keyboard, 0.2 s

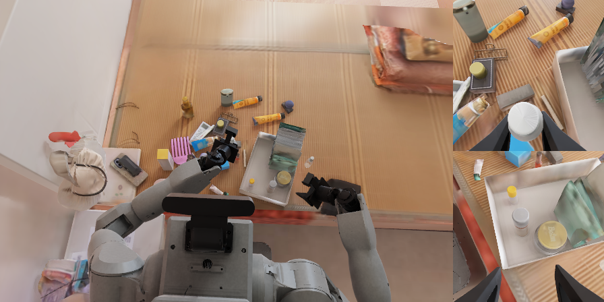R 298 1181 323, -58 71 39, 55 -1 84, 49. L 22 1176 516, 33 66 67, 90 1 -44, 27. Camera 1378, 0 93 38, 100 0 0

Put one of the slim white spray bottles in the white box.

L> d22 f5 s8 e1 l1 x27
